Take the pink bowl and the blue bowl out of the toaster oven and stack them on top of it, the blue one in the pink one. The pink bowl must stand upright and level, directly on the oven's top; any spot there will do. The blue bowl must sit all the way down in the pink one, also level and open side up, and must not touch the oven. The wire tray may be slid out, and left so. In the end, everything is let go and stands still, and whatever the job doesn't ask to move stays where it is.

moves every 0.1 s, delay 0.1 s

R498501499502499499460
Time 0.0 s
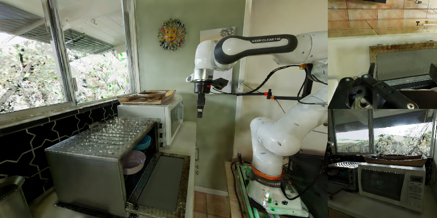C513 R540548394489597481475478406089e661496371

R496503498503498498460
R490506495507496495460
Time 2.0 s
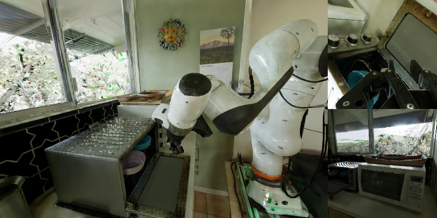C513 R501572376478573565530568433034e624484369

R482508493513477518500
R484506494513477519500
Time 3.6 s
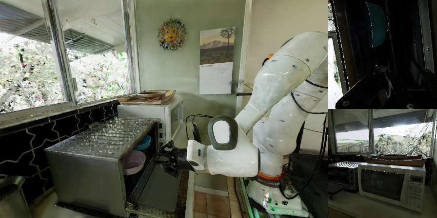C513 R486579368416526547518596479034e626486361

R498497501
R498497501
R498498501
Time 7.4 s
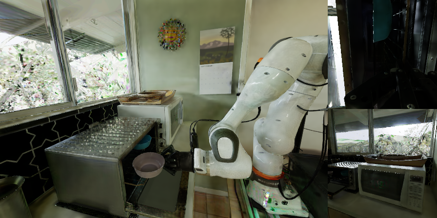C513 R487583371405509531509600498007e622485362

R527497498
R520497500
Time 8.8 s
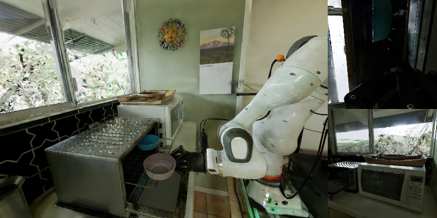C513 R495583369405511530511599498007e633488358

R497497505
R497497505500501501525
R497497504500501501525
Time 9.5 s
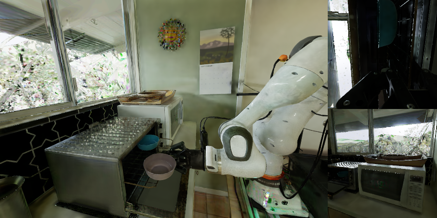C513 R495580373407509536509600498032e635489357

R521499485501510494500
R523494484502513491500
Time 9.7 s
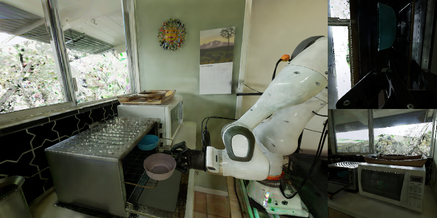C513 R498580373410510542510600498032e639490357

R519487484502515486500
R514481484502515482500
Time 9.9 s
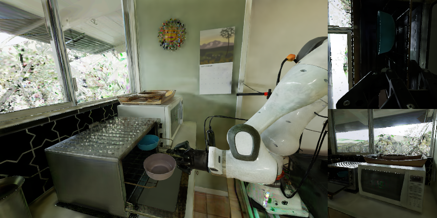C513 R501578372414512549513599498032e642491357

R508476485501515479500
R505475488500516477500
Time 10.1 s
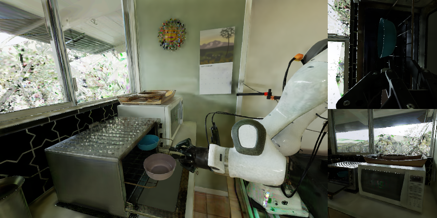C513 R505573371422519560522598497032e649493358

R503478489500516476500
R503481491500516475500
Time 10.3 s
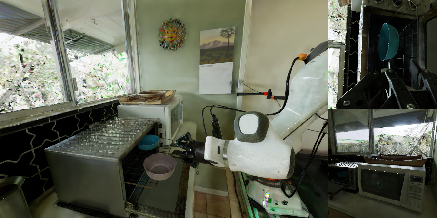C513 R506567370430526566530595494032e651494360

R501489488497511474500
R499497485493507473500
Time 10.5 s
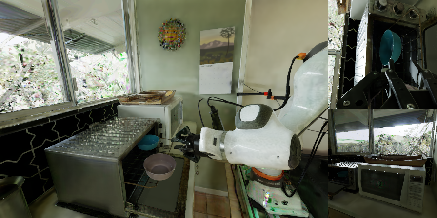C513 R507562369438533571538592491032e651493362

R497505480489500474500
R496511477485495474500
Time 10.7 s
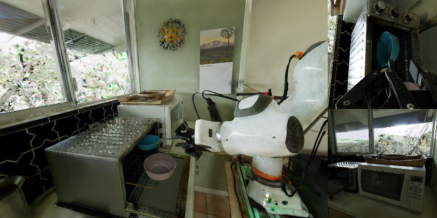C513 R508560368442540571545588487032e650492364

R496514475483491475500
R496516472481488476500
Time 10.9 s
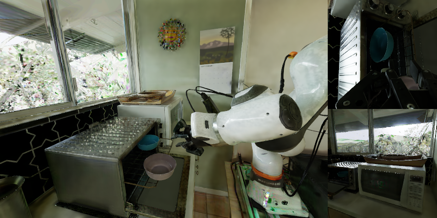C513 R508560364446555564557580480032e649491369

R494516470480486477500
R494517469480485477500
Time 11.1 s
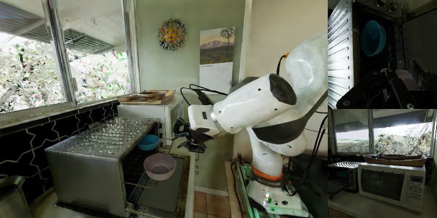C513 R508560361448566555565572475032e649490373

R493517469480484477500
R493518469480484478500
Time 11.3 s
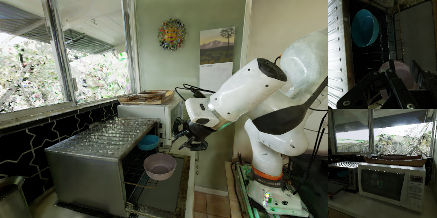C513 R509560357451576543573562473032e648489378

R492519470480485478500
R491520471481485478500
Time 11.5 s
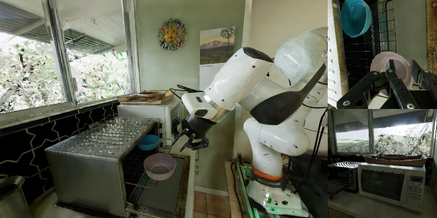C513 R509561353456584531580553472032e647488382

R490521474483486480500
R490523478486488482500
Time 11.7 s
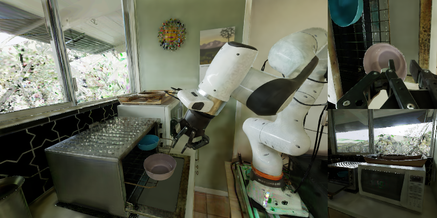C513 R509561351460589522585545473032e645487385

R490524484491491485500
R491524488494493488500
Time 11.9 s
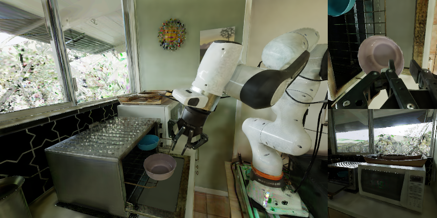C513 R508562348465593512589537474032e642486387

R492522491498495491500
R493519493500496493500
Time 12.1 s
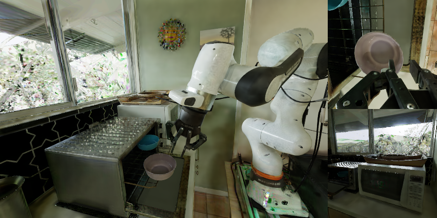C513 R508563347468594508591533475032e640486388

R494517494501497494500
R494516495501498495500
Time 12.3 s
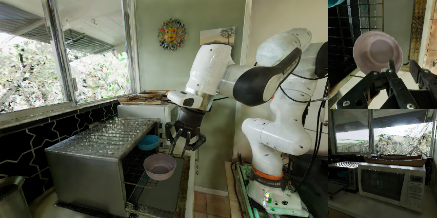C513 R508564347469595507592532476032e639485388

R494516495501498495500
R494516496501498495500
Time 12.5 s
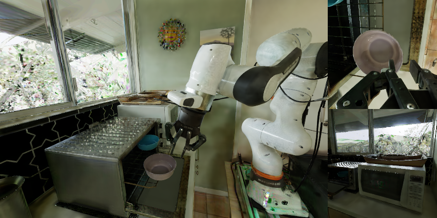C513 R508564347469595507592532476032e639485388

R495516496501499495500
R495513498501499496500
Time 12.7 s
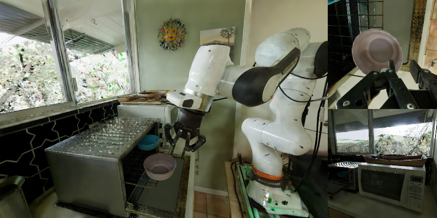C513 R507565346471595506593530477032e636485388

R497509499501500497500
R499504500
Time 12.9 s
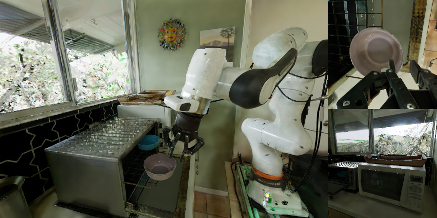C513 R506567346472596506593529477032e635484387

hold
R502498501
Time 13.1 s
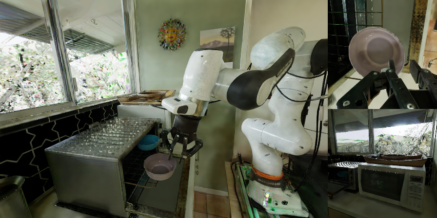C513 R506568345473596507593528477032e633484387

R503498502
R504498502
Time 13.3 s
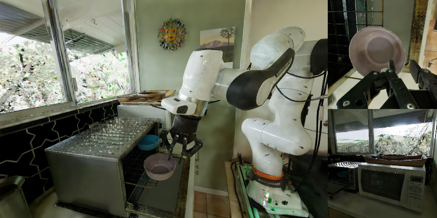C513 R506568345473596507593528477032e633484387

R504499502
R504499502
R504499502
R503500502
R503500502
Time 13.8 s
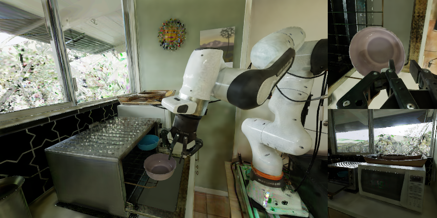C513 R506567345473596507593528477032e633484387

R502501502
R501502501
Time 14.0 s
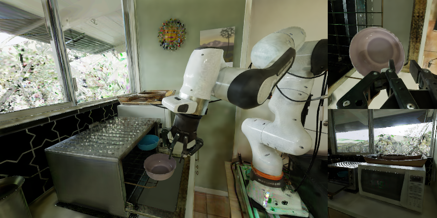C513 R506567345473596507593528477032e633484387

R501502501
hold
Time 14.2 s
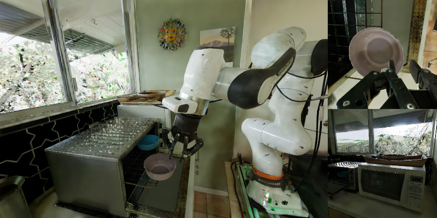C513 R506567346473596507593527477032e634484387

hold
hold
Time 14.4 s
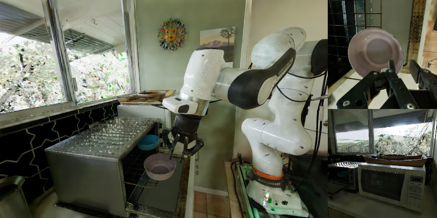C513 R507568346474596507593527477032e634484387

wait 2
R499506500
R500512500
R498519500
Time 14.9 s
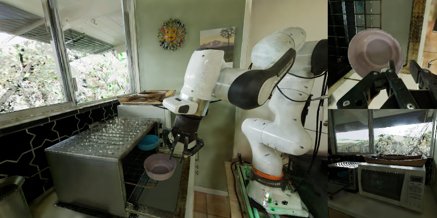C513 R507569346474596508594527477032e634484387

R495524499
R492523499
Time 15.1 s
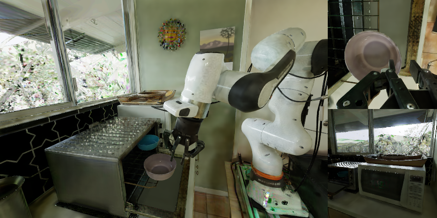C513 R508571346474596508594527477032e634484387

R490521499
R490516499
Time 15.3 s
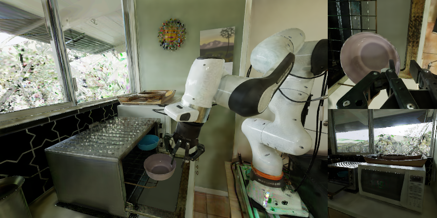C513 R508574347474596508594527477032e633484387

R490511499
R490507500499500501468
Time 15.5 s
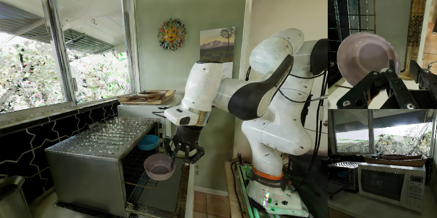C513 R508576346474596508594527478032e632484387

R490505500499500501468
R491504500499500501471
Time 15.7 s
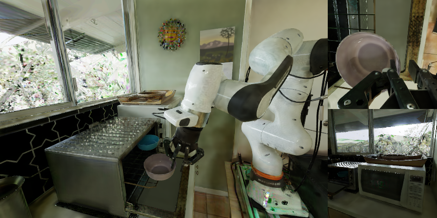C513 R507576346474596508594527478019e632484387

R491503500500500501482
R492502500500500501491
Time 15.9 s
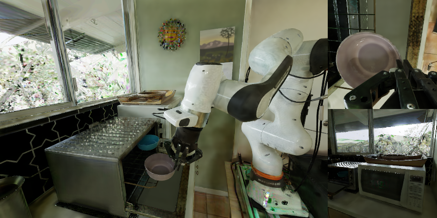C513 R507576346474596508594528478005e632484387

R493502500499500501495
R493499500499500500495
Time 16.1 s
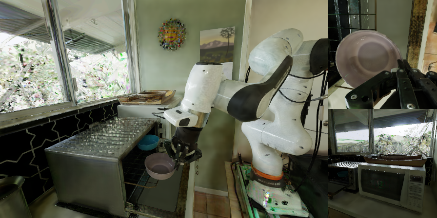C513 R507576346473596508593528478005e632484387

R493496500499500500495
R494485500
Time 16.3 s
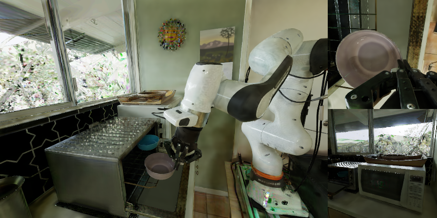C513 R507576346473596508593528478005e632484387

R494474500
R494458503
